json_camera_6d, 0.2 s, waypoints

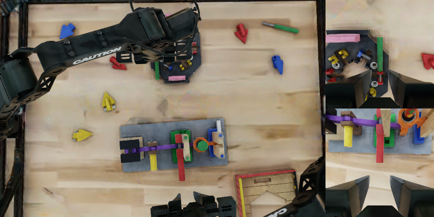R 60 212 737, -11 -26 96, 99 -11 8, 33. L -18 -140 829, 5 4 100, -100 5 5, 29. Camera 870, -3 -5 -100
{"right": {"position": [0.060, 0.212, 0.737], "rotation": [-0.079, -0.960, -0.269, 0.991, -0.105, 0.084], "gripper": 0.033}, "left": {"position": [-0.018, -0.140, 0.829], "rotation": [0.043, 0.998, -0.043, -0.998, 0.046, 0.049], "gripper": 0.029}}

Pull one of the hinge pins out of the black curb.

{"right": {"position": [0.062, 0.212, 0.734], "rotation": [-0.081, -0.961, -0.266, 0.990, -0.108, 0.089], "gripper": 0.033}, "left": {"position": [-0.019, -0.140, 0.834], "rotation": [0.044, 0.998, -0.037, -0.998, 0.046, 0.048], "gripper": 0.028}}
